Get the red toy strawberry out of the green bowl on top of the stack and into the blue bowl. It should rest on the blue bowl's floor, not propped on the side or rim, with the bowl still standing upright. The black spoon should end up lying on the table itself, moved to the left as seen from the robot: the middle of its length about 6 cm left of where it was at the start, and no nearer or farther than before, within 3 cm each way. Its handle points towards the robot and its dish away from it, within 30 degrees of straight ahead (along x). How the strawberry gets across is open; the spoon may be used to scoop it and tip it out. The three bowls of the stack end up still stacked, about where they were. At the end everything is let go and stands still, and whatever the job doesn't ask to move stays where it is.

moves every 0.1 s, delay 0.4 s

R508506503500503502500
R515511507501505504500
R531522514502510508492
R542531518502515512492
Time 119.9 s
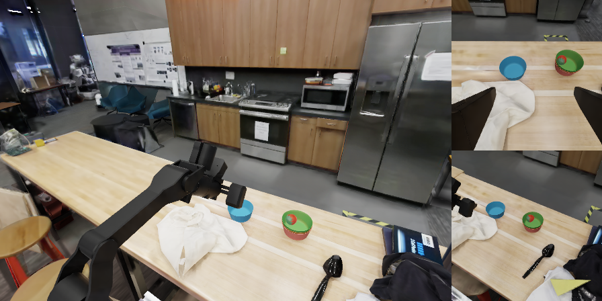C526 R493609390541564565585500447086

R549536521502517514491
R551537522503517514500
R552536523503518514490
R552537522503518514500
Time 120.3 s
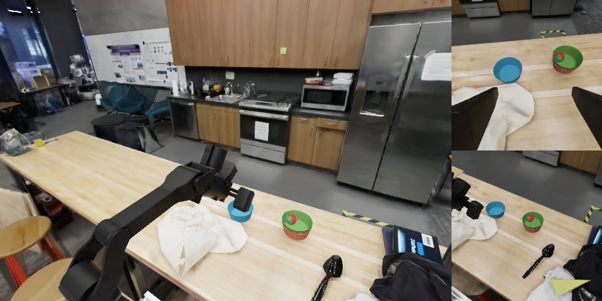C526 R502616393543566562579507439077

R551536523503518514478
R552538523503518514487
R552537523503518514491
R551537522503518514510
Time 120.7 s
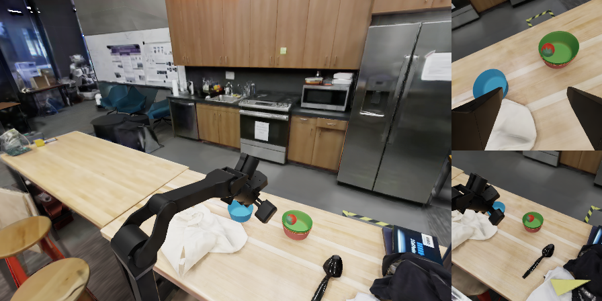C526 R522632401543573553558523422066

R545532519503516512500
R539528517502513511500
R527519512502509508500
R517511507501506505500
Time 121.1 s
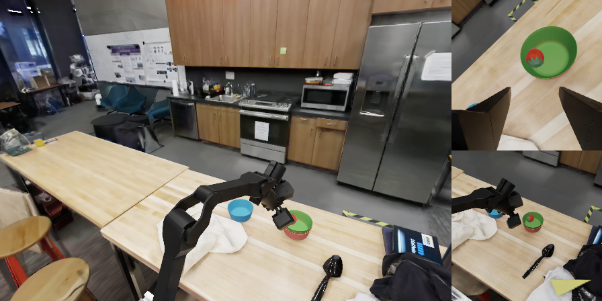C526 R543648410541579545530535411050

R507505504501503502500
R502500502
hold
hold
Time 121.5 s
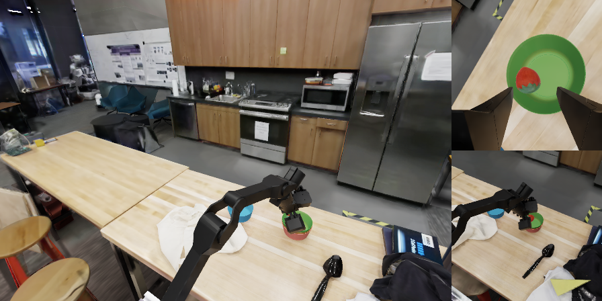C526 R557659415537584540510540409048

hold
R503505506
R505511512
R503518514
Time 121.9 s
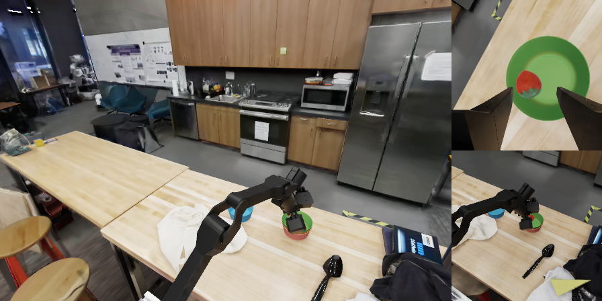C526 R558660416537584540508540409048

R501522512
R501519509
R502515507
R501511506
R501509505
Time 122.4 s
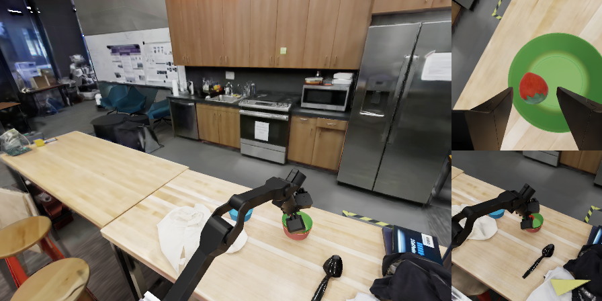C526 R559665420537584541508541409048

R500505503501500500484
R500502500501500500484
R500500500500500500492
R500500500500500500495
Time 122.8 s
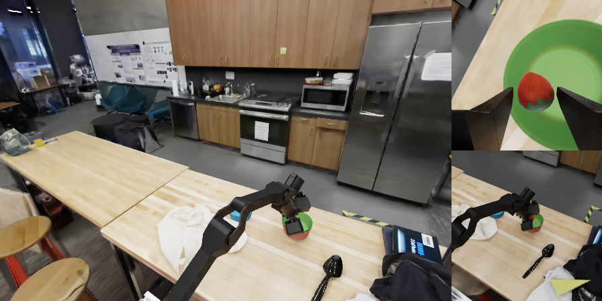C526 R559671422537584540508541409048

R500499500500500500495
R499500500500500500495
R500499500500500500505
hold
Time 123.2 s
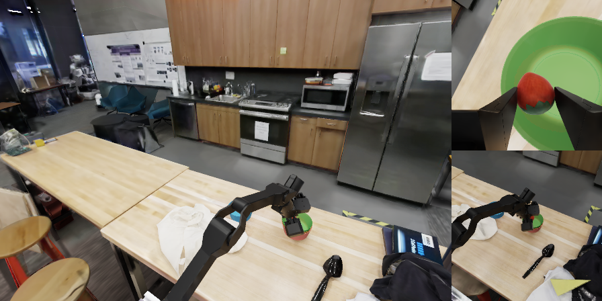C526 R559672423537583541508541409038

hold
hold
hold
R500490499501500499500
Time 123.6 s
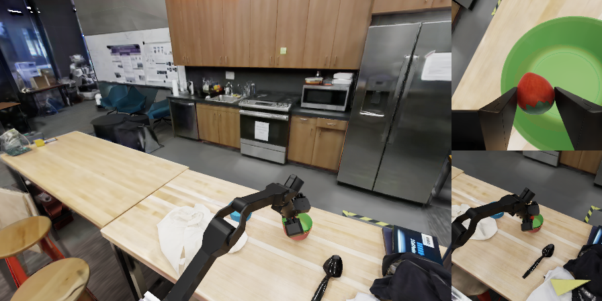C526 R559672423537583541508541409038

R501478498502500497500
R499464497504500496500
R496456497505500495500
R480468504500490494500
R467483510493480492500
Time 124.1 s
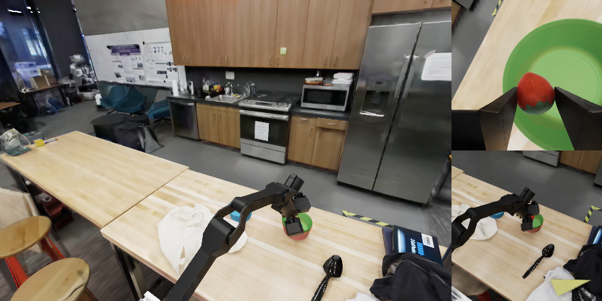C526 R559670423538583541508542409038

R453499517488474492500
R447504519488473492500
R445506519488473492500
R445507519488472492500
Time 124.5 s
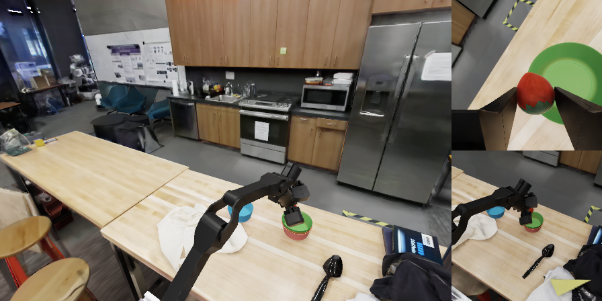C526 R555656423541579546518543411038

R446506519488472491500
R446507519487472492500
R449506518488474492500
R451505517489475493500
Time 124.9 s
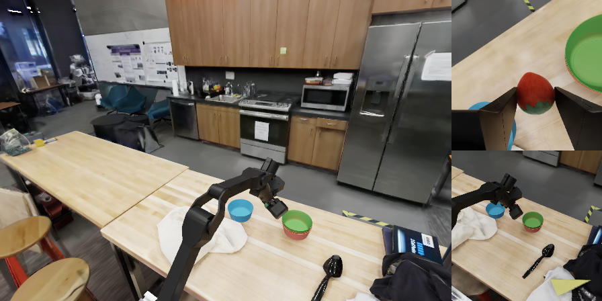C526 R534657431530583547555525420038

R465504512492482494500
R478502508495489496500
R492502503498495498500
R498501501
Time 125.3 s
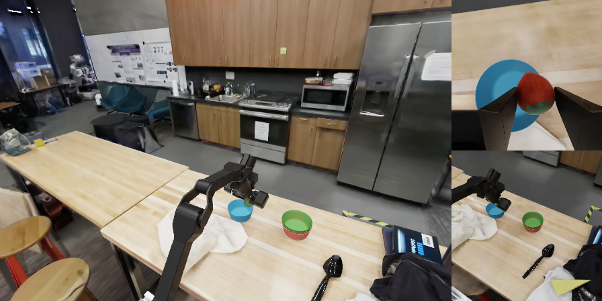C526 R513659439521588543583507445038

hold
hold
hold
hold
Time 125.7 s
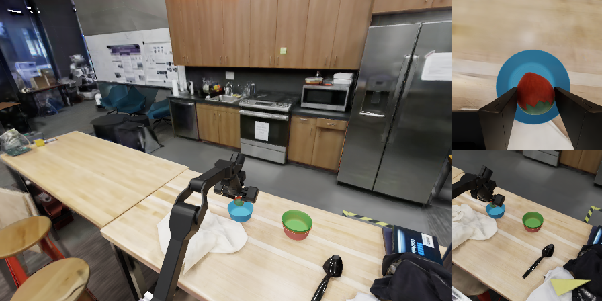C526 R505660442519589540590500457038

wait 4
R500509502
R500519504
R500527504
R501530505
R501524504
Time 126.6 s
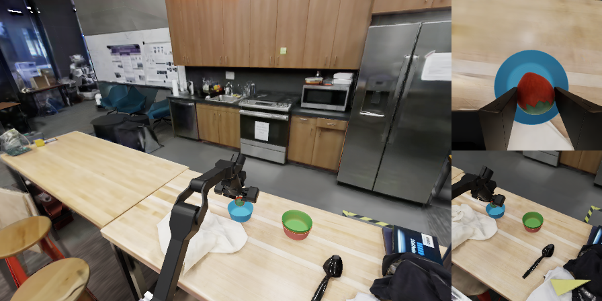C526 R506660442520589541590500457038

R501519503
R501512502
R501509502
R500504501500500501515
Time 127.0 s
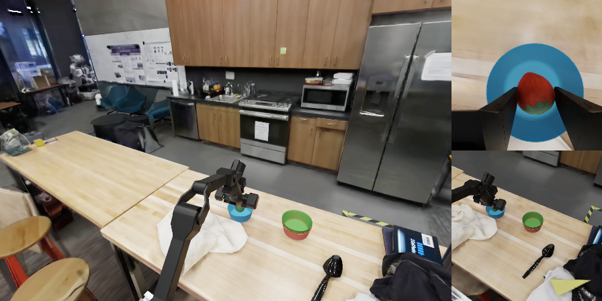C526 R506670444519589540591500458038

R500499500500500501515
R500498500500500500510
hold
hold
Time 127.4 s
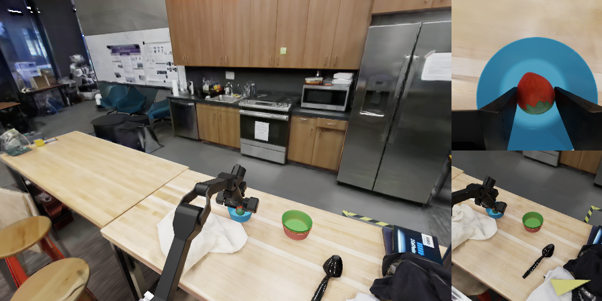C526 R506675445519589540591500458040

hold
hold
R499491497
R497483494
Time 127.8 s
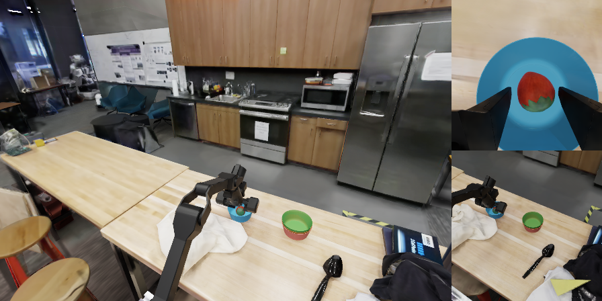C526 R506675445519590540591500458052

R496467487
R496457482
R506462472499502501500
R518473464498504501500
R531489454497505501500
R539498448496506502500
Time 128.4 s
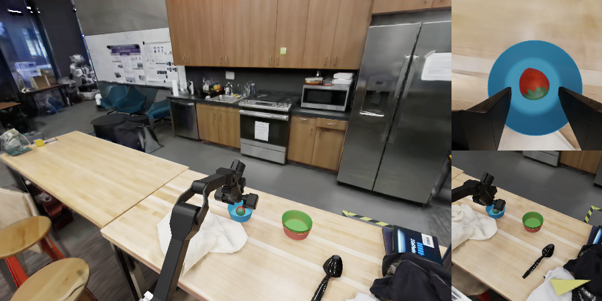C526 R505666442519589540590500457052

R543503446496506502500
R543503446496506502500
R542503447497506502490
R542504446497507502490
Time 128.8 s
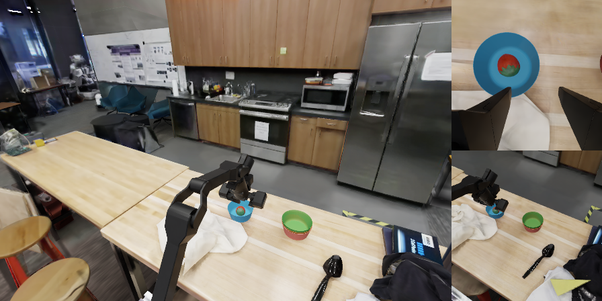C526 R513656426520591537588500452052

R543506446496507502500
R542507447496506502506
R542509446496506502500
R542510447497506502500
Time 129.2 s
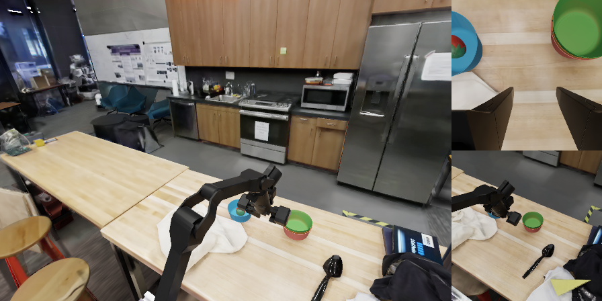C526 R530657404520593531583501444041

R542512447497506502500
R542512448497506502500
R536511454496506502500
R530509460497505502500
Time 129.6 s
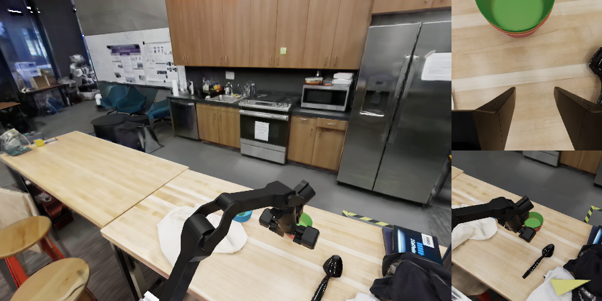C526 R547660382520595525577500437042

R520505474498503501500
R513503484
R506502494
R502501498
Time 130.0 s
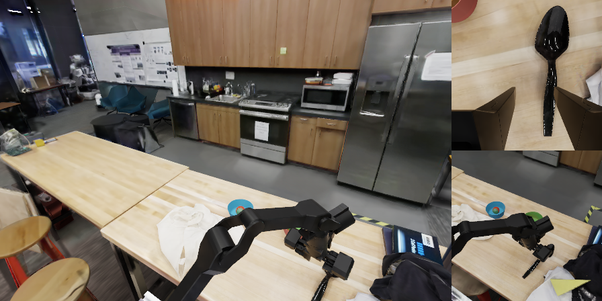C526 R562664362519596519572500430042

hold
hold
hold
R501508505
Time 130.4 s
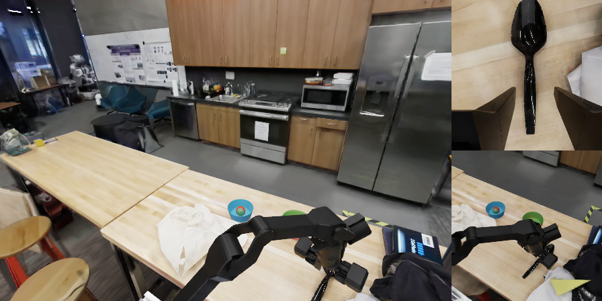C526 R566666356519597517570499429042

R503517507500499500500
R503522508
R503522507
R503519505500499500490
R503518504500499500490
R503516503500500500491
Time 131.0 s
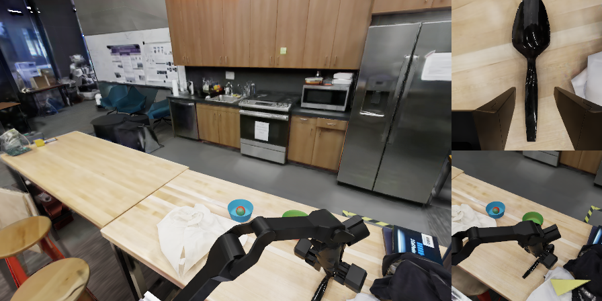C526 R567670358518597518571499430042

R503514503
R501509501500500501478
R500503501500500500486
R500500500500500500490
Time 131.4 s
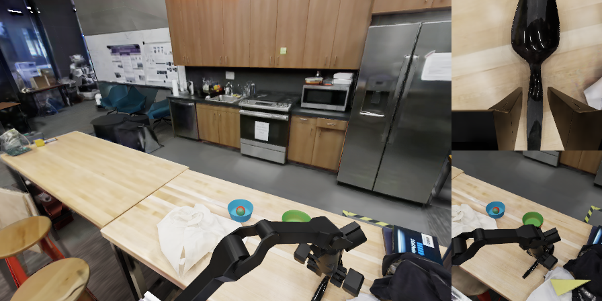C526 R568677359518597518572499430029

hold
hold
hold
R500500500500500500505
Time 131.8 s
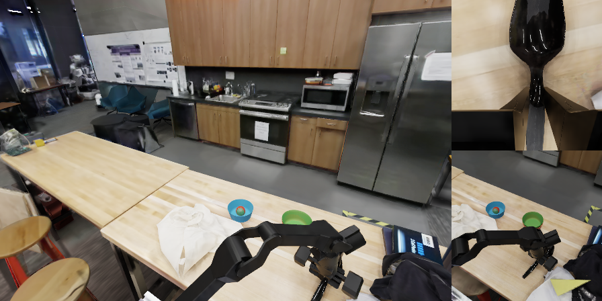C526 R569680360518597518572500430013

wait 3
R499492501
R498484501
R488485507500495500500
R479489512500490499500
R472497517499486500500
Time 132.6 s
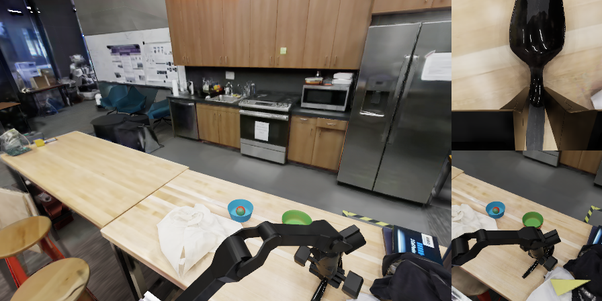C526 R569680360518597518572500430013

R470501517499486500500
R479506513500490500500
R487510508500494500500
R496512503
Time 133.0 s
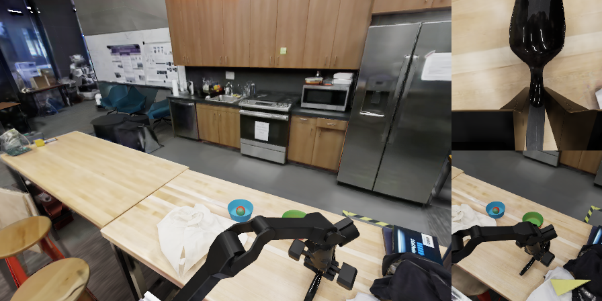C526 R563675363516597519577500437013

R499513501
R501507500
R500503499
hold
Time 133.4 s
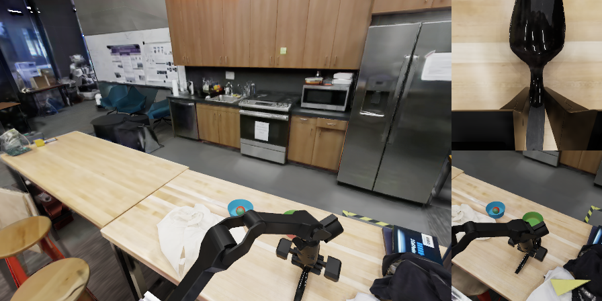C526 R555678368513597521585500447013

hold
hold
hold
R500500500500500500530
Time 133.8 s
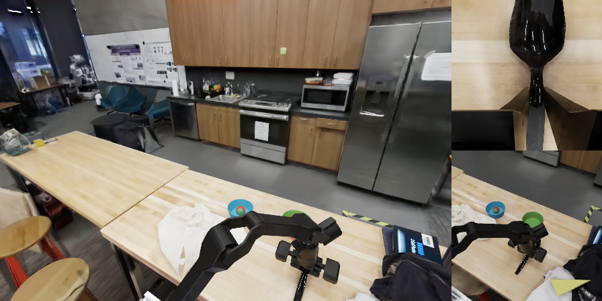C526 R555680368513597521585500447013

R500499500500500500530
R498487497500500500520
R496475495
R494458491
R493449488
R495457490
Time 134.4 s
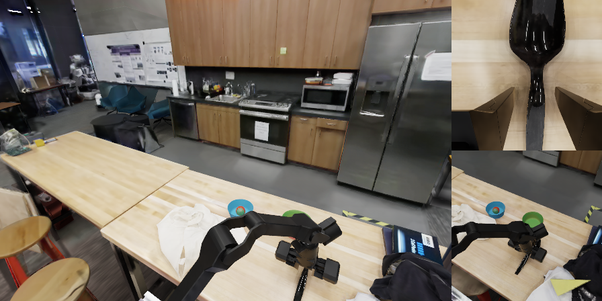C526 R555680368513597521585500447043

R496471494
R498487497
R499495499
hold
